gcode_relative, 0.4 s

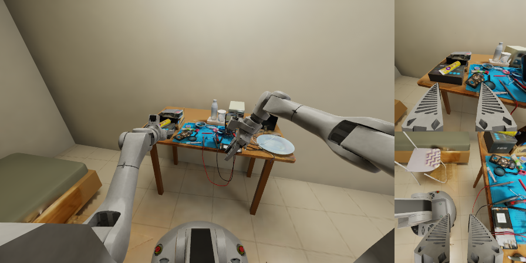R 377 -144 78, 9 41 -91, 98 -21 0, 56. L 521 225 139, 91 0 -42, 0 -100 -1, 119. Base. Camera -237 23 576, 87 -1 -50, 0 -100 1

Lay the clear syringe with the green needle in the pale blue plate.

T1 G91 G1 X0.0 Y0.0 Z0.0 A0.0 B0.0 C0.0 S55.5
M100 (base) 20.2 2.9 1.4
